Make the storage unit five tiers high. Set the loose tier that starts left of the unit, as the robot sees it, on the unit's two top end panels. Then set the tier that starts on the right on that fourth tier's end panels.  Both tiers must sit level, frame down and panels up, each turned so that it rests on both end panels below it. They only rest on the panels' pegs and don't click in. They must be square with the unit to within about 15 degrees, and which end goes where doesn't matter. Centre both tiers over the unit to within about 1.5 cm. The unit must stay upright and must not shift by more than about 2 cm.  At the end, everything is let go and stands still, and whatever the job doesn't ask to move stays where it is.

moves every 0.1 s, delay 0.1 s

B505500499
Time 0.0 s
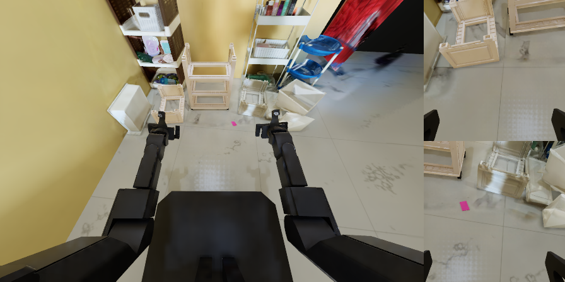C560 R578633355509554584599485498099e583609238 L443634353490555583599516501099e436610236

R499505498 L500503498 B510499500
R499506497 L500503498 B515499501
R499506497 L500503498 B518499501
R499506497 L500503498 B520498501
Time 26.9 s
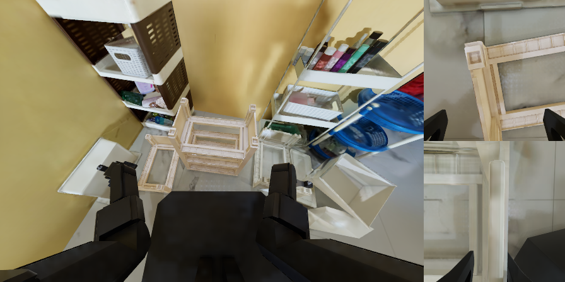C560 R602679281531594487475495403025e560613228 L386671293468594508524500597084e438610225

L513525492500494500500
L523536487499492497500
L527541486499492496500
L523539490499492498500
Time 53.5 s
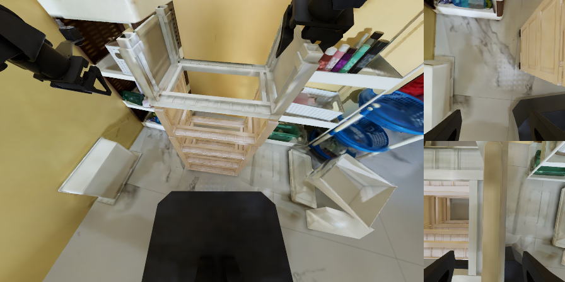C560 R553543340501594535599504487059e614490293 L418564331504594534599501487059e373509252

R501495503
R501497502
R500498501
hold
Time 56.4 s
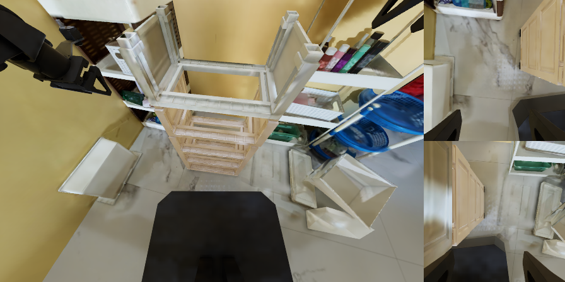C560 R580523320502593537599504486060e633477256 L418564331504594534599501487059e373509253

R504504497
R503504497
R503504497
R503504497
R503503498
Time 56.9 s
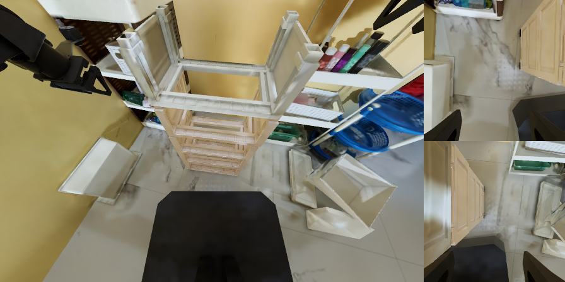C560 R581523320502593537599504486060e634477256 L418564331504594534599501487059e373509253

R501502499
hold
hold
hold
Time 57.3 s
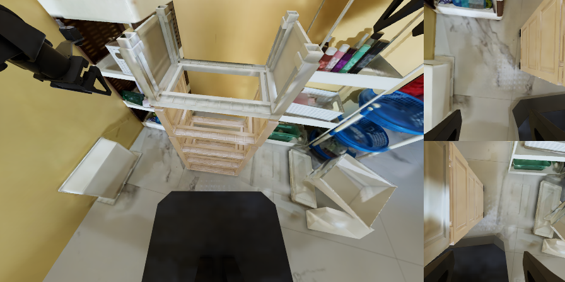C560 R581523320502593536599503486060e634478255 L418564331504594534599501487059e373509253

hold
hold
hold
hold
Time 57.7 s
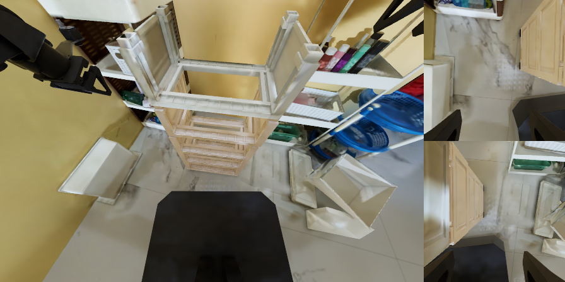C560 R581523320502593536599503486060e634478255 L418564331504594534599501487059e373509253

hold
hold
hold
hold
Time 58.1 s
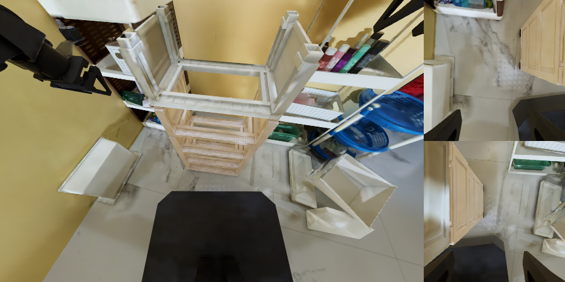C560 R581523320502593536599503486060e634478255 L418564331504594534599501487059e373509253

hold
hold
hold
hold
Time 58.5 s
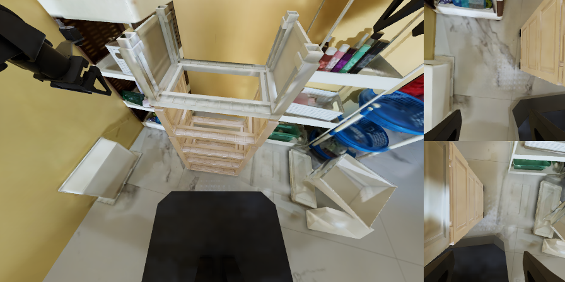C560 R581523320502593536599503486060e634478255 L418564331504594534599501487059e373509253

done
